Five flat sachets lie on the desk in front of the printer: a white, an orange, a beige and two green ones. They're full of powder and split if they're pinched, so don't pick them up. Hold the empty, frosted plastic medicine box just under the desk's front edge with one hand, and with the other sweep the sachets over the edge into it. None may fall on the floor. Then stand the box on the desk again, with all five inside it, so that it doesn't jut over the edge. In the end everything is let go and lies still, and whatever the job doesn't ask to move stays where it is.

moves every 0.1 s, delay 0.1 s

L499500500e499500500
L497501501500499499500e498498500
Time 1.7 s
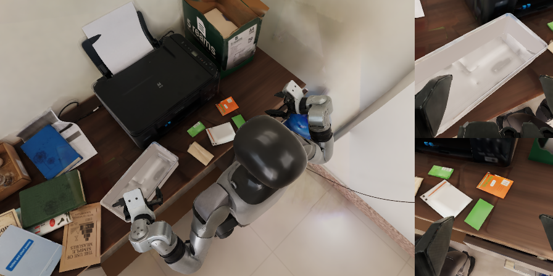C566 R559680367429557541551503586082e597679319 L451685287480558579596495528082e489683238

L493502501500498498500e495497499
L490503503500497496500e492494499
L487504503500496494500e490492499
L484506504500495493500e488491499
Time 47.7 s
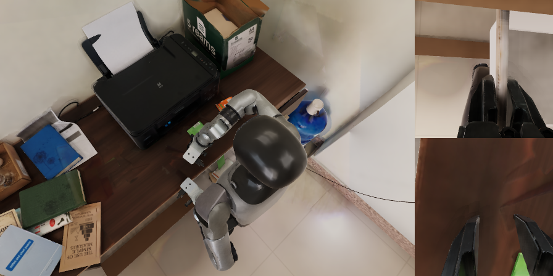C566 R481717333458591496420466549032e534656354 L489743296474589538572491569006e512688240

R465490525515480514500e499494500
R473492523517476511500e499494501
R481495524519474506500e499494501
R490498525522473501500e499494501
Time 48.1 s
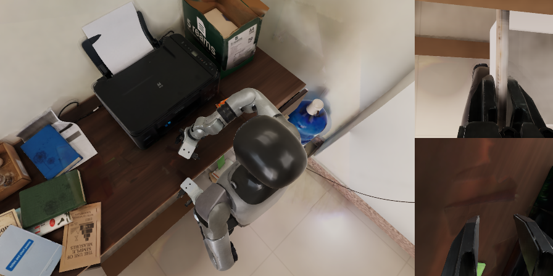C566 R471714340447585498417448520032e534655354 L489743296474589538572491569006e512688240

R497502528524473497500e499494500
R504505530525473493500e499494500
R511508534526474489500e499494500
R517509536526476486500e499494500
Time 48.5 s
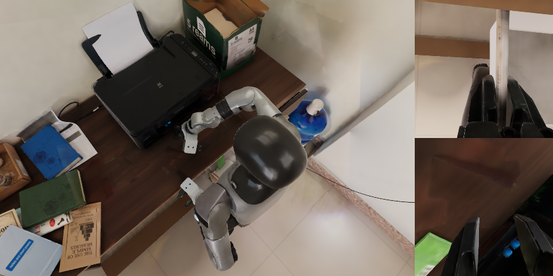C566 R471716347450587503414451484032e533653354 L489743296474589538572491569006e512688240

R521509539525479485500e500495501
R523507541524482484500e500495501
R524504541523486484500e500495500
R522502539520489485500e500496500
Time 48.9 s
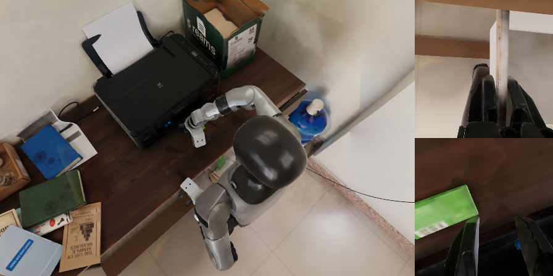C566 R478719357463592515417475451032e533652354 L489743296474589538572491569006e512688240

R520500535517491487500e500497500
R516498530514494489500e500497500
R511497521510496493500e500497500
R505497515507499496500e500498500
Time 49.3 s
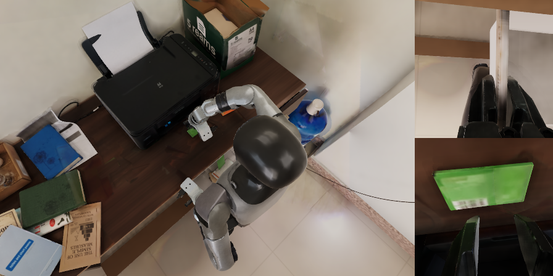C566 R484720367474593528421497439032e533651354 L489743296474589538572491569006e512688240

R502497510504500499500
R501497510503501500500
R501497508
R501497507
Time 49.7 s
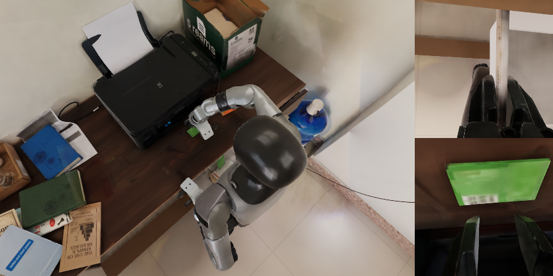C566 R484720368475592529421499438032e533651354 L489743296474589538572491569006e512688240

R500498506
R500498505
R500499503
hold
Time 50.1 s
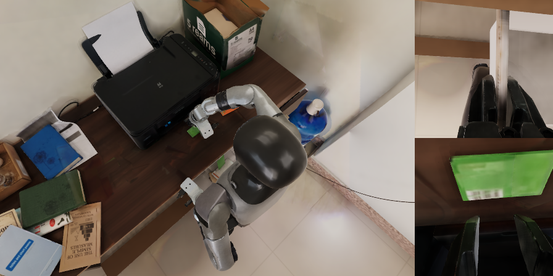C566 R484719369475592531421499439032e533651354 L489743296474589538572491569006e512688240

hold
R498505500
R496511500
R497514501
R500512501
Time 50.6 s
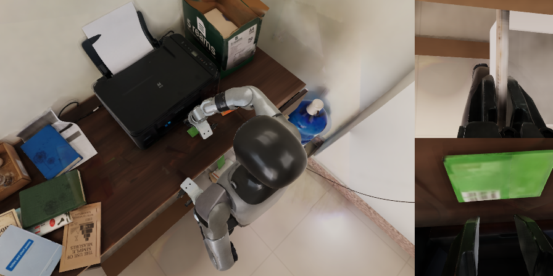C566 R483721369475592531421499439032e532652353 L489743296474589538572491569006e512688240

R501509501
R502507499
R503507498
R507505493
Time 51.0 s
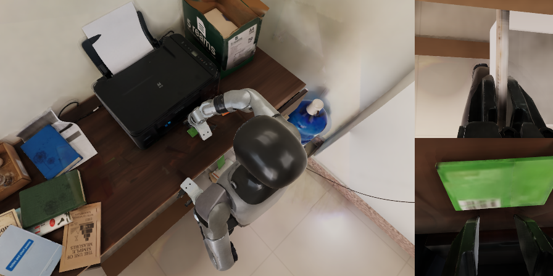C566 R483723369475592532421500439032e531654352 L489743296474589538572491569006e512688240

R510504488
R512504483
R511504482
R511504481
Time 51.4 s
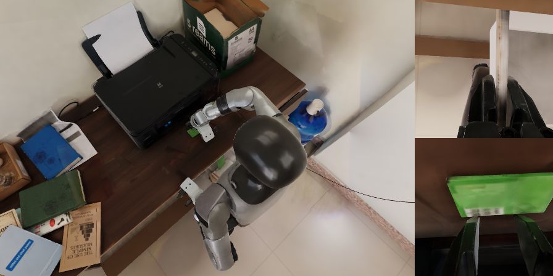C566 R486723367475591532421500439032e534653354 L489743296474589538572491569006e512688240

R511504481
R511504481
R511504481
R511503481
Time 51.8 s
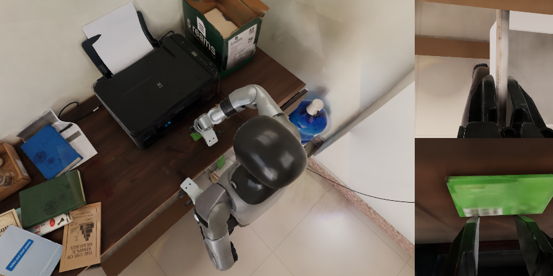C566 R490723362475591533420500439032e536653355 L489743296474589538572491569006e512688240

R512503480496499497500
R512503480494499496500
R512504481493500495500
R512503481492500495500
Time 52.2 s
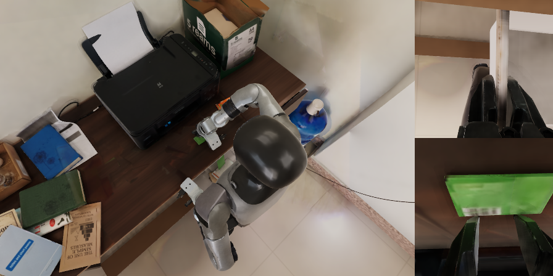C566 R493723358477592531421501438032e538652356 L489743296474589538572491569006e512688240

R512503480491500494500
R512503480490499494500
R512502479490499494500
R513502479490499493500
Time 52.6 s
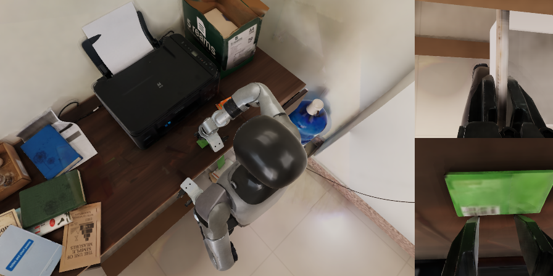C566 R496724354482596523421500439032e539652357 L489743296474589538572491569006e512688240

R513502479491500493500
R512502479491500494500
R513502479491500494500
R512502480491500494500
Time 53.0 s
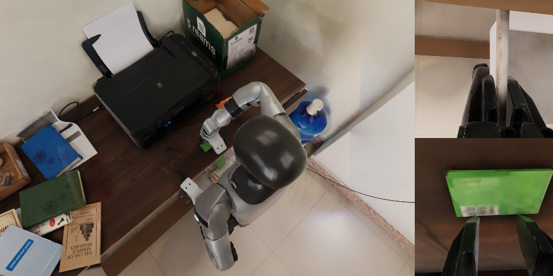C566 R500724349488598516421501439032e539651357 L489743296474589538572491569006e512688240

R512502480491500494500
R513502479491500494500
R513502479491499494500
R513501479491500495500
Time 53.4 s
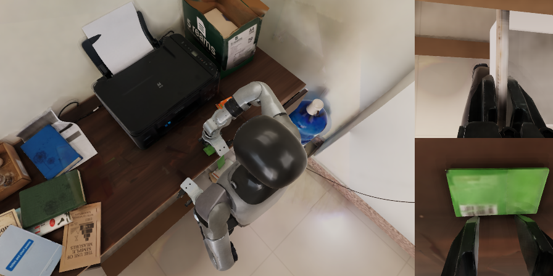C566 R503724344495600508421501439032e539651357 L489743296474589538572491569006e512688240

R513501479491500495500
R513501479491500495500
R513502479493500496500
R514502479495500498500
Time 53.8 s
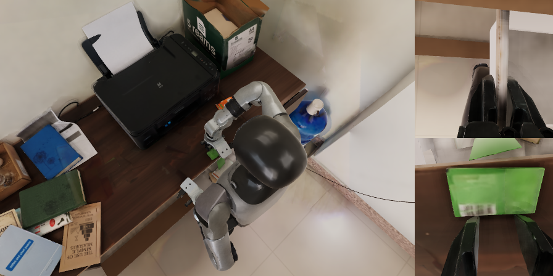C566 R507724339500600501421501439032e540651357 L489743296474589538572491569006e512688240

R513501479497500499500
R513501481
R513501482
R513502483
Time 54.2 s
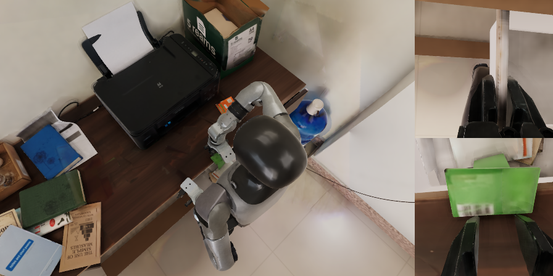C566 R511724334500600500421500439032e541652358 L489743296474589538572491569006e512688240

R511502486
R510502487
R510502487
R510502487
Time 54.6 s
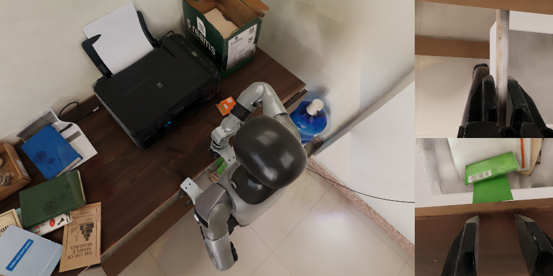C566 R513724331500600500420500439032e542652358 L489743296474589538572491569006e512688240

R509496488
R508490490
R506490491
R504489492498500499524
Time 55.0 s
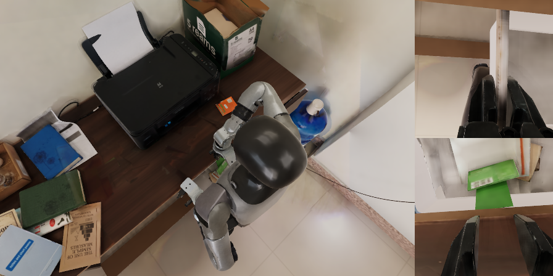C566 R514721330499600501421500439032e543652358 L489743296474589538572491569006e512688240

R504487493498500498524
R503486493497500498513
R504491493497499499500
R504497493497499499500
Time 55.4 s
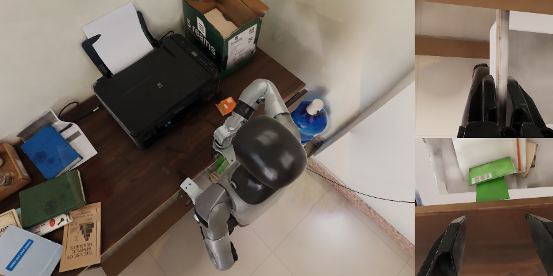C566 R514717330500600501420500440056e543649358 L489743296474589538572491569006e512688240

R504500493
R503500494
R503500494
R503500494
R503500495
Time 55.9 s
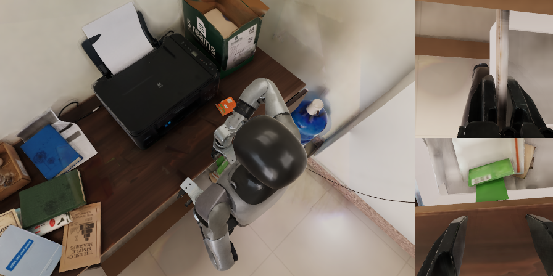C566 R515717329500600500421500439056e543649359 L489743296474589538572491569006e512688240

R502501496
R502501497
hold
hold
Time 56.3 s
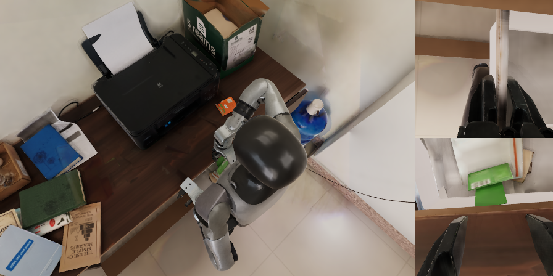C566 R515717328501600498421499438056e543649359 L489743296474589538572491569006e512688240

hold
hold
R498500503e500500500
R494502508501502502500e502500500
R487503517502504504500e504500501
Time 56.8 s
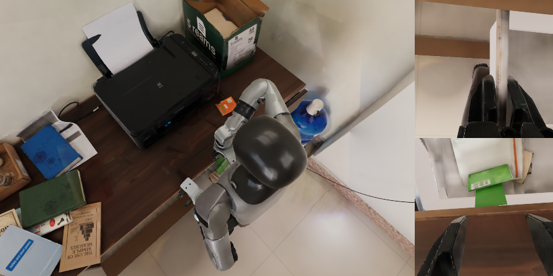C566 R515717329501600498421500439056e544649359 L489743296474589538572491569006e512688240

R480505528504506507500e506501502
R476505539505508509500e508501502
R475505550507509511500e509500502
R478504559509509511500e510500502
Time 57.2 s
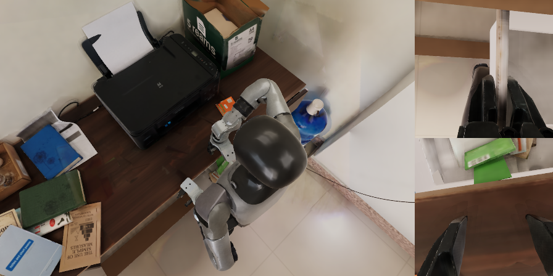C566 R509719340493600503415495447056e546650359 L489743296474589538572491569006e512688240

R483503567511509510500e511501502
R492502573512510508500e512501502
R500499578512510506500e512501502
R509496579512510505500e512500501
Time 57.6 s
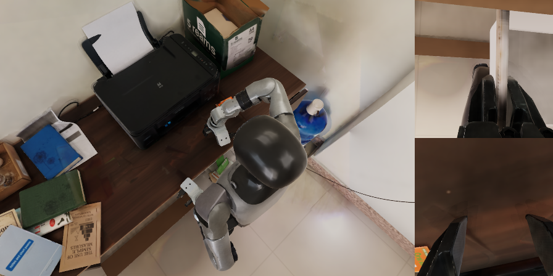C566 R505721363484598515410492457056e551650360 L489743296474589538572491569006e512688240

R518493578512510503500e512500501
R527491574512511501500e512499501
R533490567511510500500e511499501
R537489560510510499500e510499500
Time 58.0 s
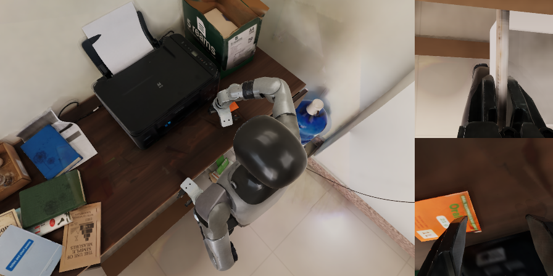C566 R513719388485594529405495468056e555650361 L489743296474589538572491569006e512688240

R538490550508509498500e509499500
R535490541507508497500e507499500
R528491531505506497500e505499500
R519492521504504498500e503499500
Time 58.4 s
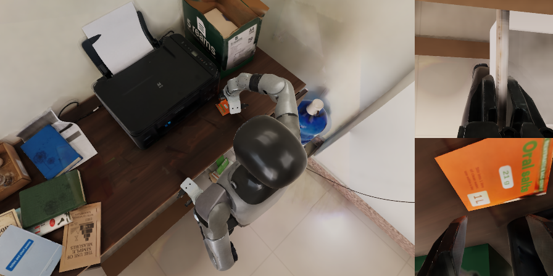C566 R523717400490593536403499476056e557650361 L489743296474589538572491569006e512688240

R511494513503503499500e502499500
R506496508
R504496507
R504496507
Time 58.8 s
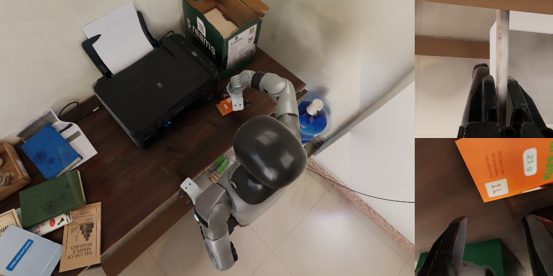C566 R526717403492592537402500479056e558650361 L489743296474589538572491569006e512688240

R503496506
R503496506
R502497505
R501497504
R500498502
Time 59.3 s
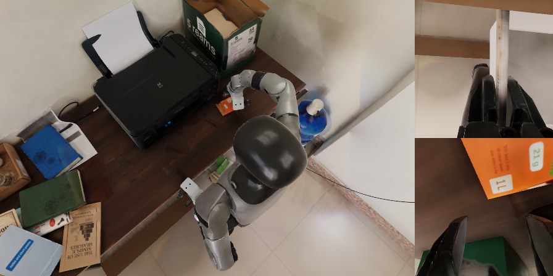C566 R527716404493592539402501480056e558650361 L489743296474589538572491569006e512688240

R499498501
hold
hold
hold
